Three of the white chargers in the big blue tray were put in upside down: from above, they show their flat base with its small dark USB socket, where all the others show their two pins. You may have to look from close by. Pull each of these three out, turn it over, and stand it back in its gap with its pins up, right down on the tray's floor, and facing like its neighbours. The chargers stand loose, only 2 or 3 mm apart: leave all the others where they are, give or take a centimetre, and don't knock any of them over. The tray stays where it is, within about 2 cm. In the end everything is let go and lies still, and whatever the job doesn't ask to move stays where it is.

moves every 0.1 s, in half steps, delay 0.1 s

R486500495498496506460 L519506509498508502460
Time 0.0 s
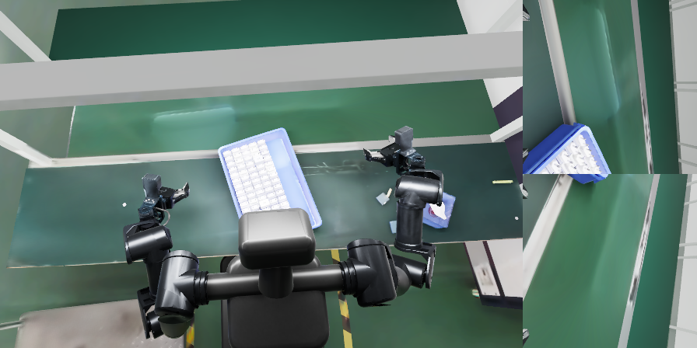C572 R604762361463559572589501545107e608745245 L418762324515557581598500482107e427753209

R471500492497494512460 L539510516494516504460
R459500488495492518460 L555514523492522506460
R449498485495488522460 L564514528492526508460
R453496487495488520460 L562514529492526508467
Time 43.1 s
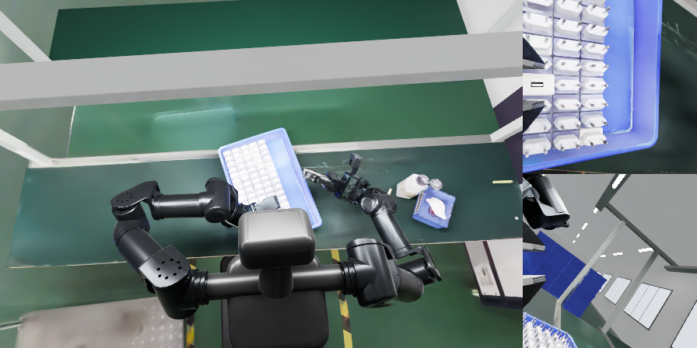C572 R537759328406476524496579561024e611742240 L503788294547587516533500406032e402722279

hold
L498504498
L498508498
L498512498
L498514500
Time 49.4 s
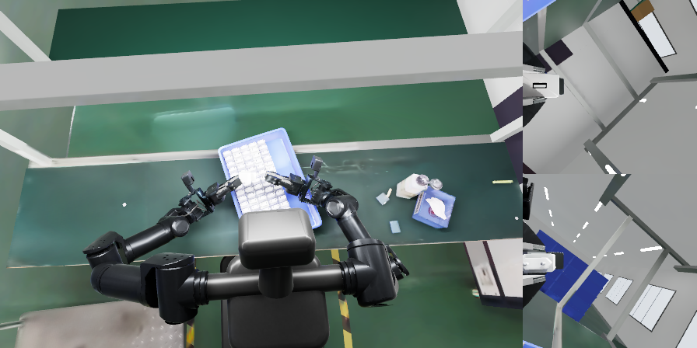C572 R502759326406477524496579561024e593754241 L479760322585471545506422438024e387726244

R496498500
hold
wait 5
R492500498
R486500499
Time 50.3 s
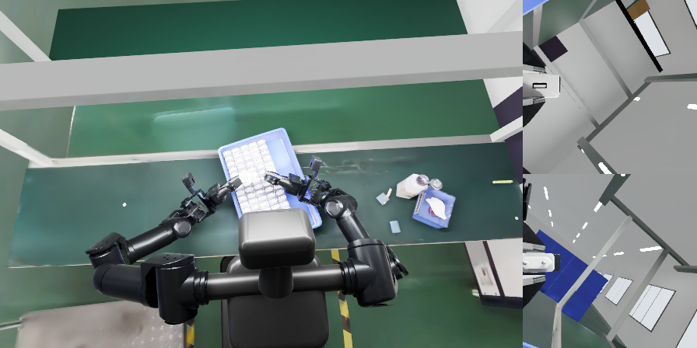C572 R501759326406476524496579561024e593754241 L479760322583469546505421439024e388727244

R482498499
R484498501
R486498499
R486500499
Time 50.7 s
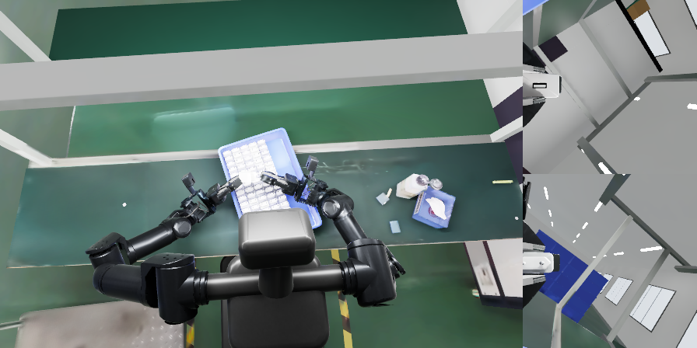C572 R498759325406476524496579561024e591755241 L479760322583469546504421439024e388727244

R490500499
R490500501
R490502501
R494502498500500500476
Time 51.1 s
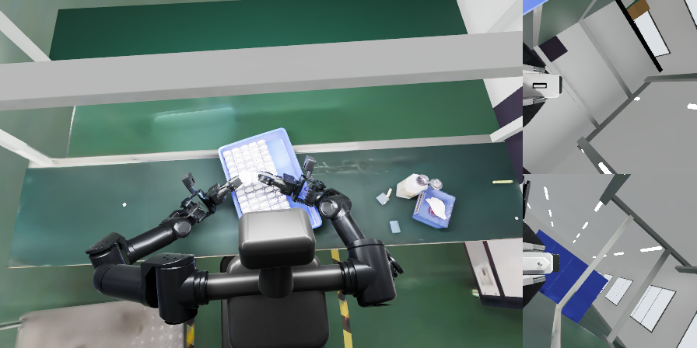C572 R496759325406476524495579561024e590755241 L479760322583469546504421439024e388727244

R498502500500500500476
R500502500500500500487
hold
hold
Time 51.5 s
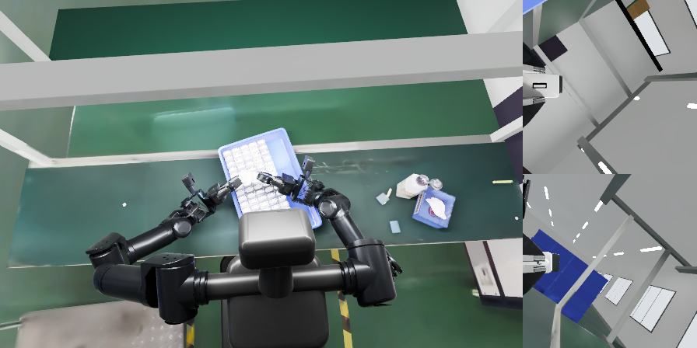C572 R495759325406476524496579562004e589755242 L479760322583469546504421439024e388727244

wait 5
L498500500500500500515
L498500500500500500515
R506502500502500498497 L488500499500500500513
R512502499502498496497 L476500497
R512502495509492485497 L462502496
